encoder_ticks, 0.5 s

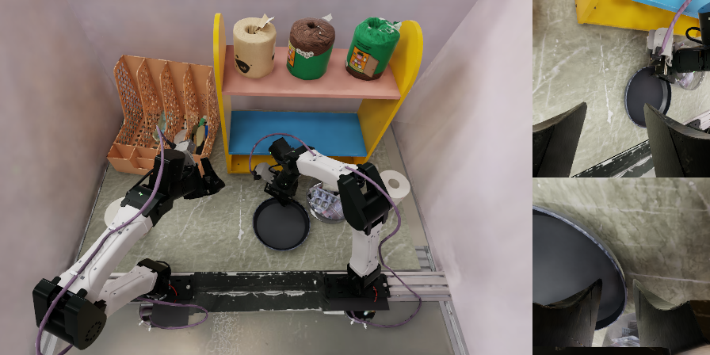R joints 33 113 79 -48 -14 -36, 294 -87 28, -1 27 -96, 94 -33 -10, 37. L joints -24 56 48 -28 9 -34, 257 145 195, 67 -44 -59, -11 -85 51, 68. Camera -175 24 944, 52 -5 -85, -2 -100 4
2426,3338,2943,1505,1891,1643,37,1775,2687,2592,1726,2145,1667,68

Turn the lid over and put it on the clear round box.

2425,3340,2946,1494,1890,1641,37,1775,2687,2592,1726,2145,1667,67
